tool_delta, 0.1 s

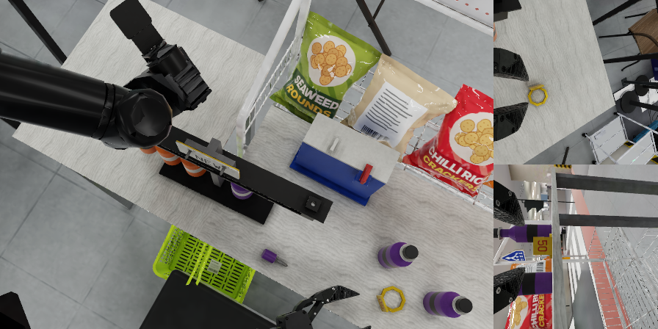R 221 915 -39, 92 26 28, -29 0 96, 60. L -164 804 413, -27 83 49, 79 -10 60, 33. Camera 975, 0 96 26, 100 0 0

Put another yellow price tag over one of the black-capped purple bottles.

R501498501500500499501 L500500500500500500499
